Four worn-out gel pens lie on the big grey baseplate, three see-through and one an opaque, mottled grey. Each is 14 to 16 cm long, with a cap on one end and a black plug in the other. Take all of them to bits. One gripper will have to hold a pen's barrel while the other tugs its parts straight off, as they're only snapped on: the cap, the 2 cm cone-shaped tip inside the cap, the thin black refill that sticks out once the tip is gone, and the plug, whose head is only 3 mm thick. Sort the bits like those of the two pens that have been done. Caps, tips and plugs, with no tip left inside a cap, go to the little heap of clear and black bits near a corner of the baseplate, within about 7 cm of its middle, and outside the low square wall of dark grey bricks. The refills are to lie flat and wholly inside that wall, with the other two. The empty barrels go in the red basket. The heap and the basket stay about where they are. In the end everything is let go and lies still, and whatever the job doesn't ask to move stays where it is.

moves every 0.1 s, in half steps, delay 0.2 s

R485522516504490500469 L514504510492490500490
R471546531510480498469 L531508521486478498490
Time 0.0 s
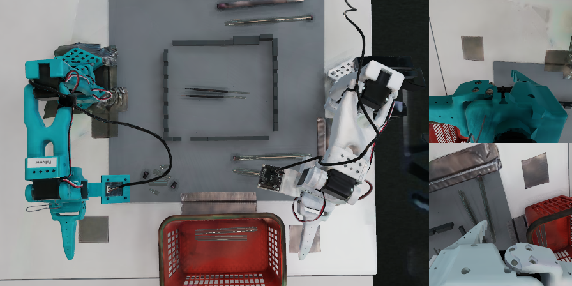C589 R529693233496599491523510597114 L440696231497600494495506600114

R475544533512486496478 L529506519486478498493
R477542533512486496462 L529506517486476498488
R471550537510480496466 L533506519484474497490
R475548537510486494477 L531506517486474498493
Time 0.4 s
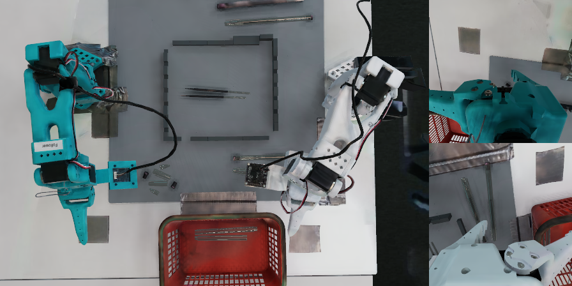C589 R524699237495600493508507599073 L444698236499599486486514598101

R475548537512486492464 L531506517484472497488
R471556541512482490469 L535506523484468495490
R481548535512488490480 L529504519488474498493
R497526520508498492495 L529506519486474496489
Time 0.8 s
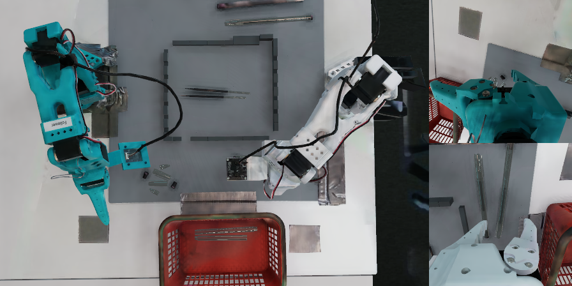C589 R516708243495600496493503600026 L449700240504597477470523593086

R506512510506500494500 L537508525482466493490
R506510510506502492500 L541508529482462493485
R506510510506502492500 L539508529482462493490
R508510508506500494500 L537508529484462493486
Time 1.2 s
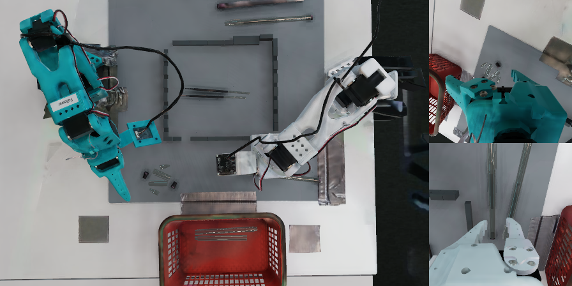C589 R515710245496600498492502600021 L455701245513594469455533583073

R506510508504500494500 L537506531484460491490
R506508508504502494500 L537506531484462491486
R504504504 L537508531484462489490
L535508533484462489486
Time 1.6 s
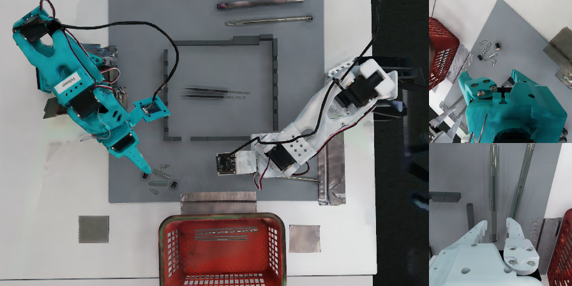C589 R515711245498600499492501600021 L462703251525590465439543566056

L533506535486460490490
L531504531486464490486
L527504527488470490490
L523504523492474492494
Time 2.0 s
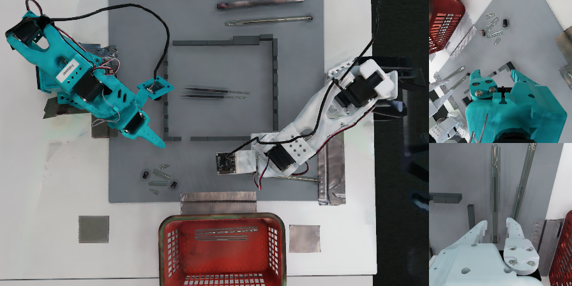C589 R515711246498600500492500600021 L468705258540585465429553547040

L516500513494484494500
L514500512494486496491
L516500515494484494491
L516502515494484494494
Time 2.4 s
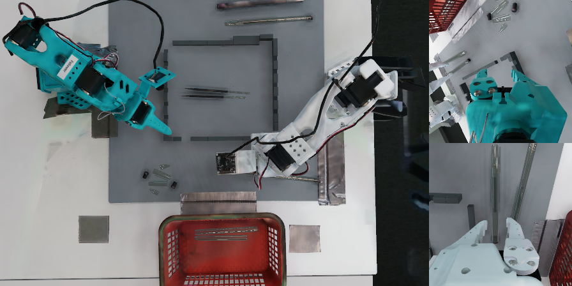C589 R515711246498600500492500600021 L470706261547582467427557537031

L514500512494484494500
L514500512494484496500
L514502514494484496500
L510500510496488496500
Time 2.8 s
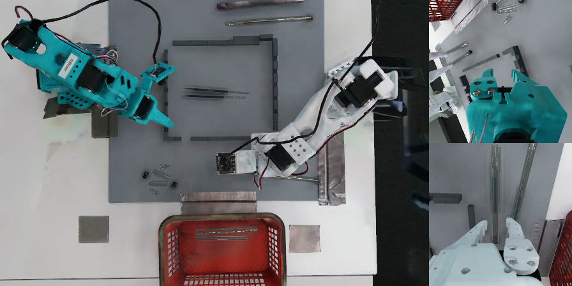C589 R516711246498600500492500600021 L472706263552580469426560530025

L506498504496494498500
L506498504498494498500
L506498504498494498500
L506498502498494498500
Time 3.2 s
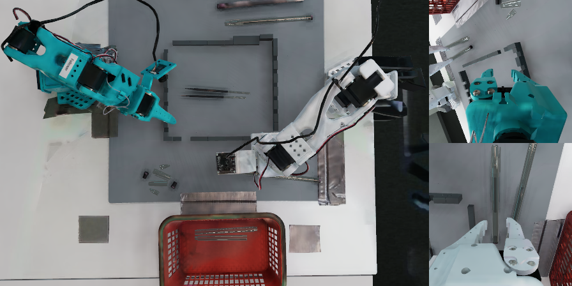C589 R516711246498600500492500600021 L473707264553579470425561528025

L504498502
hold
hold
hold
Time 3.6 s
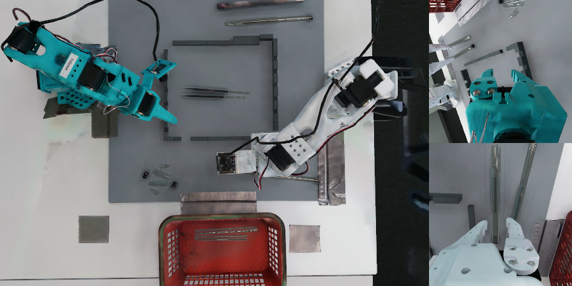C589 R516711246498600500492500600021 L474706264555578470426562526025

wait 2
R500506500
R498512500
R498510500
R498510500
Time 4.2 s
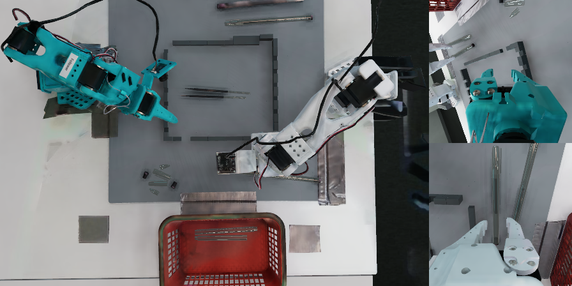C589 R516713246499600500492500600021 L474706264555578470425562525025

R498512500498498502500
R498512502
R498510500
R498512500
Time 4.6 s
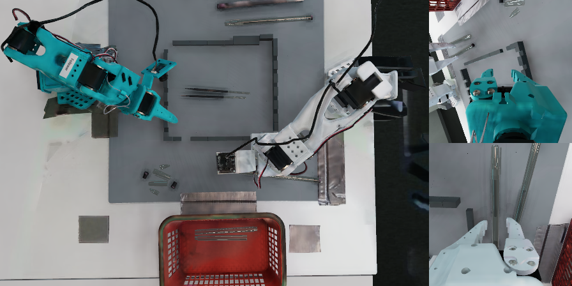C589 R516715246499600500492500600021 L474706264555578470425562525025

R498510500
R498510502
R498512500
R498512500
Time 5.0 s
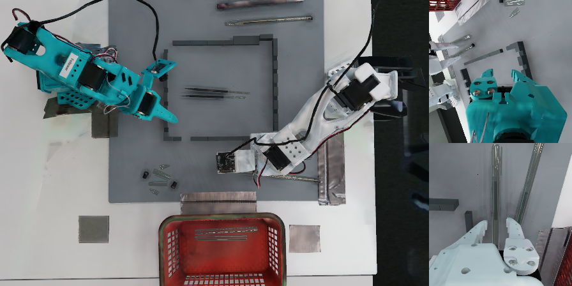C589 R515717246499600500492500600021 L474706264555578470425562525025

R498512500
R498512500
R498510502
R498514502
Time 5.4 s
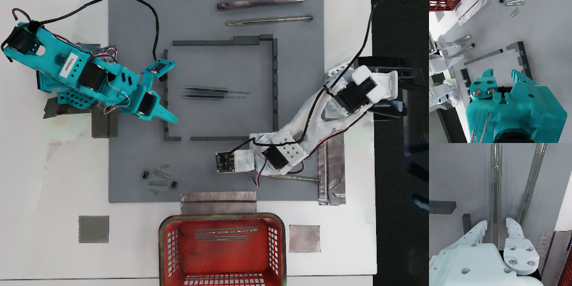C589 R515719246498600499492500600021 L474706264555578470425562525025

R500500500
R500500500500500500500
R500504500
hold
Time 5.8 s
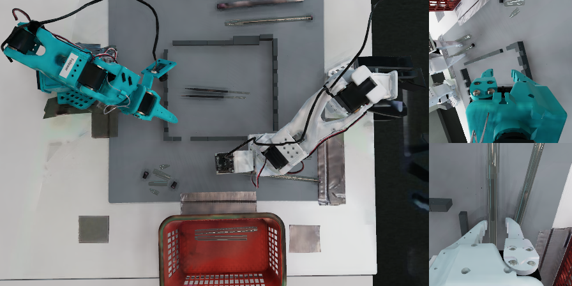C589 R514719245496600498491502600020 L474706264555578470425562525025

R504504502504498496493
R506504502506498494493
R504504500504498496482
R504504500504498496485
R502502500502498498492
R502504500502498498493
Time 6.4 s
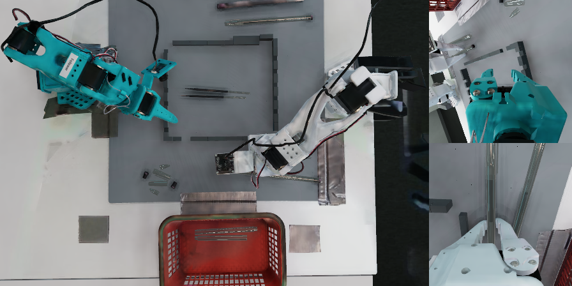C589 R515720245497600498491501600008 L474706264555578470425562525025

R502504500502498498493
hold
hold
hold
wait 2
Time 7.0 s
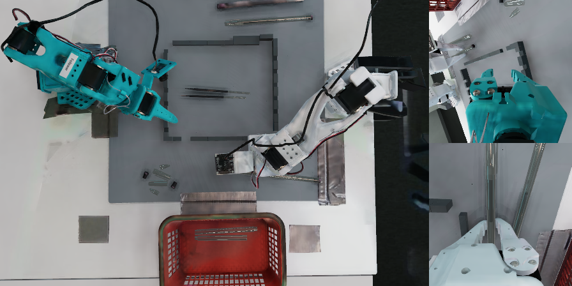C589 R515720245497600499491501600008 L474706264555578470425562525025

hold
R494476512496514504493 L502500502
R487450522492526510493
R479450523485532518493
R475460521481536523493
R477472525483536521493
R477476523483536523493
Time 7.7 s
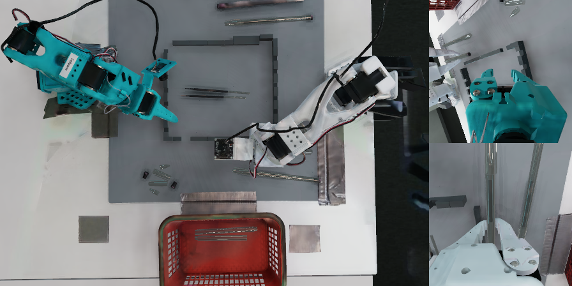C589 R513714250494600497508504600008 L474706264555578470425562525025

R477480523483536523493
R475480523483536525493
R475482523483536525493
R477484523483536525493
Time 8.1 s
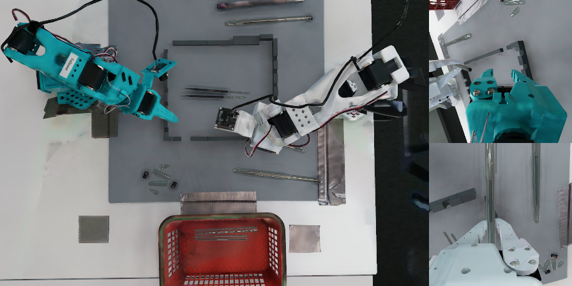C589 R510712255482598491530514594008 L474706264555578470425562525025

R477484525483536525493
R477484525483536525493
R477484527483536527493
R477484527485534528493
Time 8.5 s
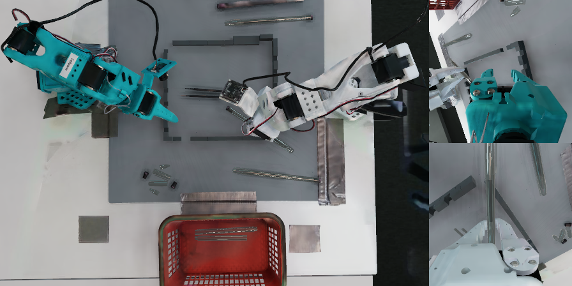C589 R506711260468594489550527583008 L474706264555578470425562525025

R477484527485534528493
R477484527485534528493
R477484527485534528493
R477486527485534530493
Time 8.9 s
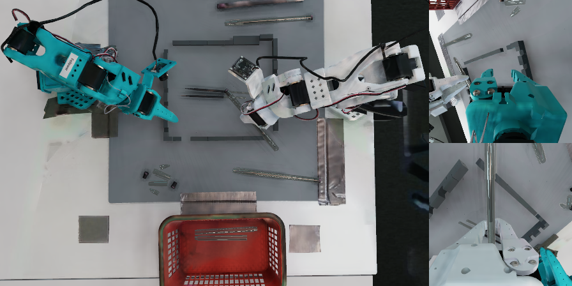C589 R503710266454588489563541567008 L474706264555578470425562525025

R477484529485534530493
R479484531485532530493
R477484531485532532493
R477486531485532530493
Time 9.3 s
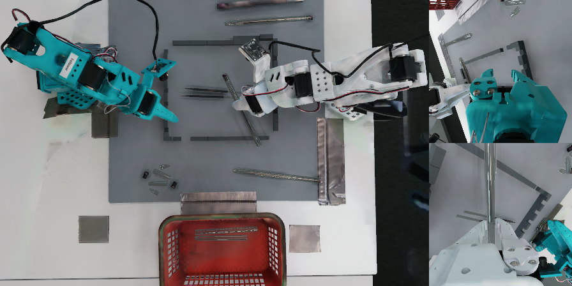C589 R499709271440580493568556547008 L474706264555578470425562525025

R479484533485530532493
R479486533487530532493
R481488533485530530493 L520500497496496494500
R483490533485528528493 L538502495494492490500
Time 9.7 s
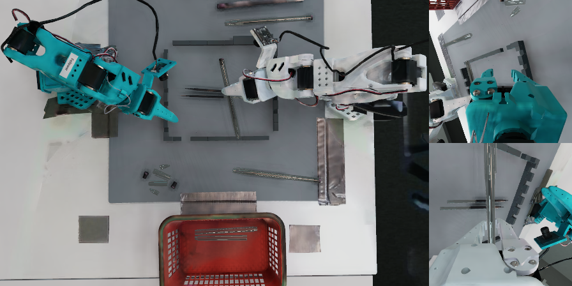C589 R494706278424566500563573527008 L474706264555578470425562525025

R489492522491518518493 L524506499498494498500
R491494520493514516493 L520506499500496498500
R487488524491518522493 L528500495496496492500
R491492522491516520493 L524504497498496496500
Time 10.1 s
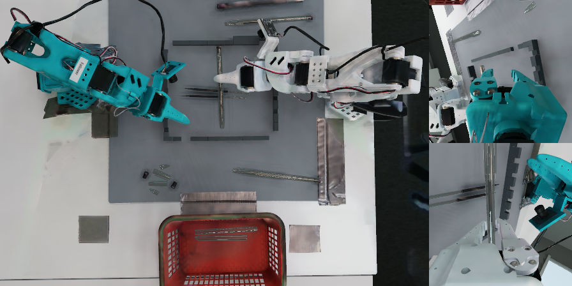C589 R491706282417556506556582513008 L480707263562573470429568520025

R494492514493510516493 L518500499498498496500
R496492514494510514493 L514500502498496496500
R493488516493510516493 L514498504498494496500
R493488516495510516493 L514500506498494498500
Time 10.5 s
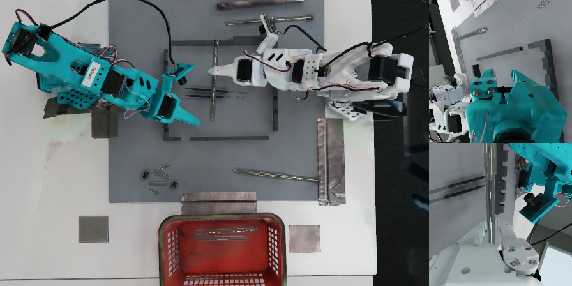C589 R489706285414550510550586505008 L484707263565570471431571517025

R493488516495510516493 L516498507498494498500
R491486516493510516493 L516498505498494496500
R492486514493510516493 L514498504498496496500
R494484510498506514493 L508498502
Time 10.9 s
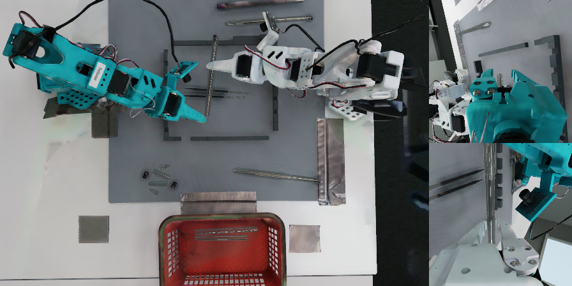C589 R488707288412546513547588499008 L487707264568568473432572513025

R494482506500504512493 L504498500
R494480504500502512493 L504496498
R494482506500502510493
R494480506500502510493 L502496498
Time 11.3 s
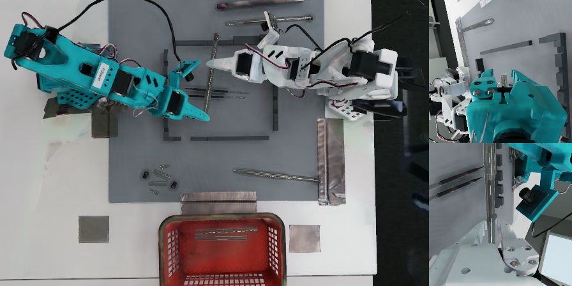C589 R488707288412546514546589497008 L488708265568568474432572513025

R494482504500502510493
R494484502500502510493
R496488502502500506493
R498492502
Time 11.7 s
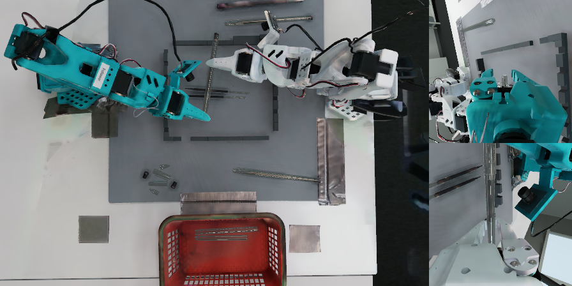C589 R488707288412545514544590496008 L488707265569568474433573512025

R500496502
hold
hold
hold
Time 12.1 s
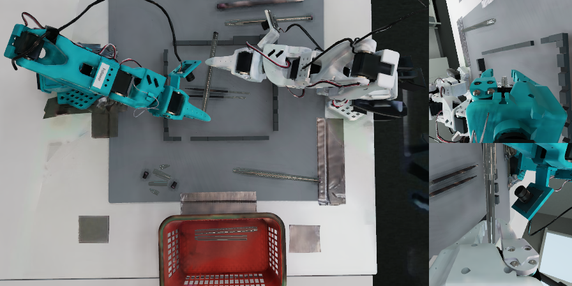C589 R488706289411543515543590496008 L488707265569568474433573512025

hold
L506506508500496500500
L511510516500490500500
L510508514500492502500
L506502512502494500500
L504498514502496498500
L503500516504496498500
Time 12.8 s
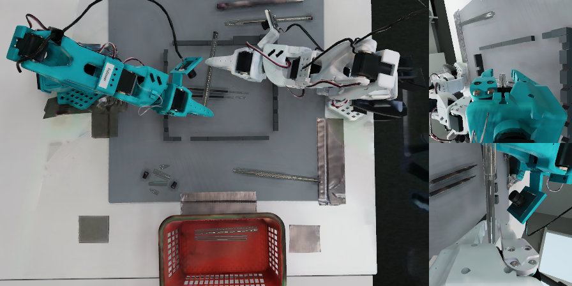C589 R488706289411543515543590496008 L489709267569569477431572509025

L504496510502496498494
L504494504502500498494
L506492502502500498491
L506492500502500500494
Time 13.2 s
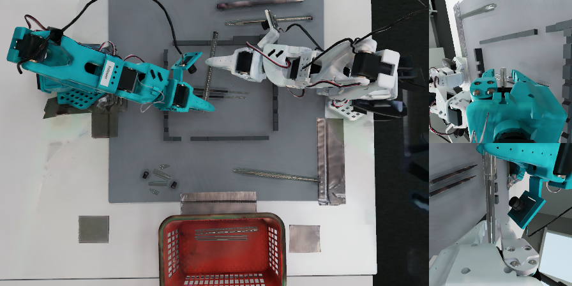C589 R488706289411543515543590496008 L490708269570568480432572508020

L504496500502500500482
L502498502502500498485
L502498502502500498492
L500500500502500500492
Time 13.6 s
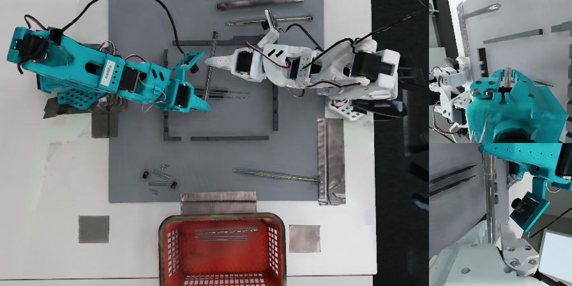C589 R488705289411542515542591496008 L491707269570568480432573508009

L500500500502500500492
hold
hold
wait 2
L498498488498504500493
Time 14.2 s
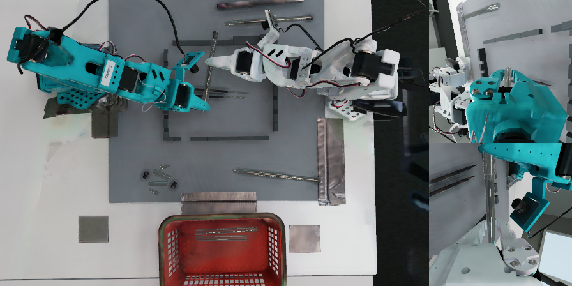C589 R488705289411542515542591496008 L491707269570568480432573508009

L497498476494508500493
L497498466492510502493
L496500456490512504493
L492500450490516502493
R502500508 L490498446490518502493
R502500508 L480502435492522512493
